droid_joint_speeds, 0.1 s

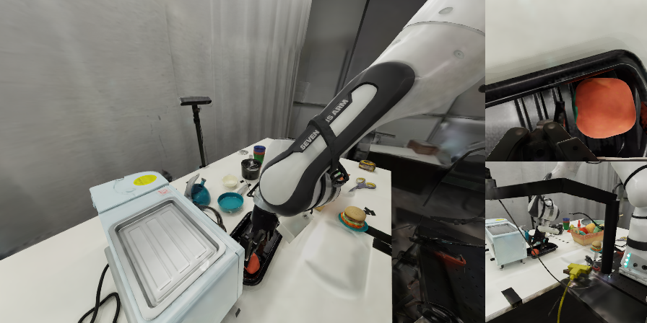R joints 11 41 9 -114 35 156 -11, 564 239 45, 0 35 -94, 7 94 35, 66. Camera 422 469 500, 56 -69 -47, -77 -64 2

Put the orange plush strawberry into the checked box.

[0.01, 0.07, 0.01, 0.04, 0.00, 0.03, 0.00, 0.25]
